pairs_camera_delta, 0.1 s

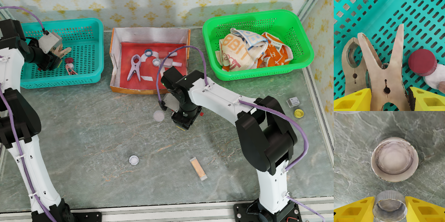R 69 33 887, 2 42 91, 53 -78 34, 30. L -436 -207 971, 20 -14 97, 79 61 -7, 37. Camera 858, -1 -39 -92

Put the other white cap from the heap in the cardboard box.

R: position x=+1 y=-3 z=-9 rotation rx=+1.1 ry=-0.4 rz=-0.2 grip=-7 | L: position x=-2 y=-17 z=-26 rotation rx=+3.5 ry=-0.9 rz=+0.4 grip=-6
